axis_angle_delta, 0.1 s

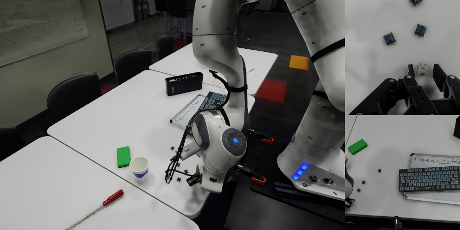R 311 132 20, 34 -17 -93, -45 -89 0, 34. Camera 154 567 689, 41 -68 -60, -87 -50 -2

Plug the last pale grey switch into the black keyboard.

position: 0.0 0.0 0.0; gripper: 1.8
